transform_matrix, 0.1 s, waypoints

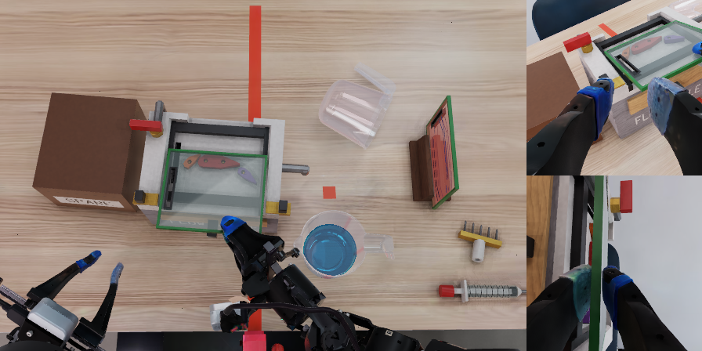R 215 33 133, 75 65 -11, 15 -1 99, 5. L 152 164 211, 85 -50 -15, -52 -83 -18, 23. Camera 44 -13 896, 29 0 -96, -1 -100 0
right matrix: -0.639 0.149 0.755 0.215 0.762 -0.011 0.647 0.033 0.105 0.989 -0.106 0.133; gripper: 0.005
left matrix: 0.032 -0.524 0.851 0.152 -0.228 -0.833 -0.504 0.164 0.973 -0.178 -0.147 0.211; gripper: 0.023

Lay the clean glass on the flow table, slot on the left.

right matrix: -0.638 0.165 0.752 0.214 0.761 -0.015 0.649 0.033 0.118 0.986 -0.116 0.127; gripper: 0.000
left matrix: 0.029 -0.523 0.852 0.152 -0.233 -0.832 -0.503 0.164 0.972 -0.184 -0.146 0.211
